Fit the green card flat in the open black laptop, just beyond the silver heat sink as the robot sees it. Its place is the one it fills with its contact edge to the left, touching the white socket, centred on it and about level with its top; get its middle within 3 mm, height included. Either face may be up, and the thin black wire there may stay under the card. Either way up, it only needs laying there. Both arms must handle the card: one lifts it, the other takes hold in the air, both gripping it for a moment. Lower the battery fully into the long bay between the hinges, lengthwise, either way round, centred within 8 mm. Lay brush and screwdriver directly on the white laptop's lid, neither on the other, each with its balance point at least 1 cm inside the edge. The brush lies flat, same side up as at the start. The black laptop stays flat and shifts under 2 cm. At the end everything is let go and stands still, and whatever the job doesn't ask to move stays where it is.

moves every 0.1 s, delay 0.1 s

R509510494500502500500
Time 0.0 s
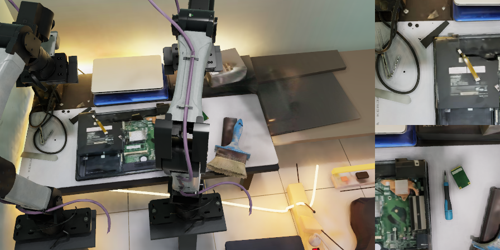C555 R504668413492591542599503511089 L417670403494590544600502509090

R519521489501505500500
R526528484502507499500
R525526484504506499461
R524522488507504499461
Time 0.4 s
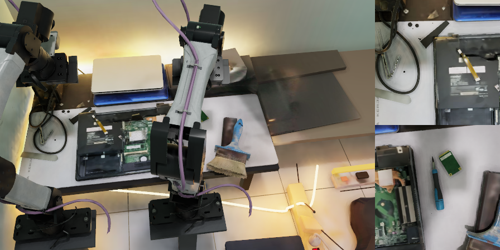C555 R511677408496592538600503503080 L417670403494590544600502509090

R524522490507504499479
R525523490506504499500
R524523491506503499500
R524524491507503499500
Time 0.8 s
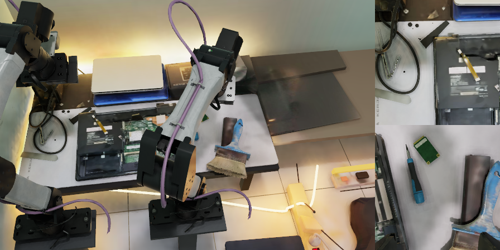C555 R520686402501592540600502493051 L417670403494590544600502509090

R524524491507503498500
R524524491507503498500
R525523492507502498500
R523524494507503498500
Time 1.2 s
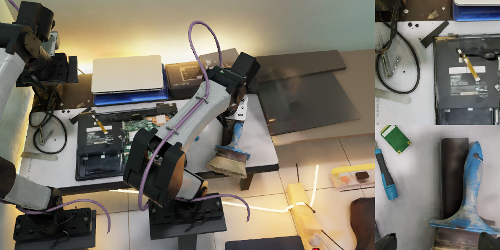C555 R529697396505591541599502485051 L417670403494590544600502509090

R519522496506502498500
R515518499506501497500
R512511501507500497500
R508510503506501497500
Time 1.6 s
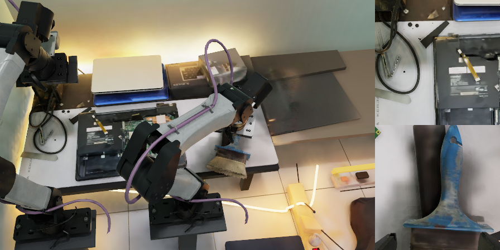C555 R536706392508590542598501478051 L417670403494590544600502509090

R504509505506501498500
R501508505505501498500
R501506505505502499500
R501505505504502499500
